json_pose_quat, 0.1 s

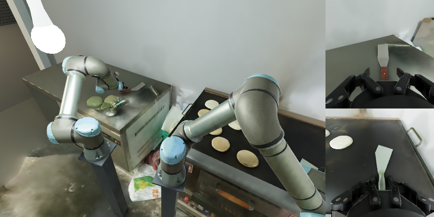R 142 -896 126, 56 -12 -82, -21 -98 0, 46. L 784 465 68, 61 -44 -66, -61 -79 -3, 88. Camera -479 -339 957, 74 24 -63, 31 -95 0
{"right": {"position": [0.142, -0.896, 0.126], "rotation": [0.031, 0.948, -0.101, 0.299], "gripper": 0.046}, "left": {"position": [0.784, 0.465, 0.068], "rotation": [0.119, 0.860, -0.301, 0.394], "gripper": 0.088}}

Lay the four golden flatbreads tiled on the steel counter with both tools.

{"left": {"position": [0.781, 0.472, 0.051], "rotation": [0.130, 0.866, -0.278, 0.394]}}
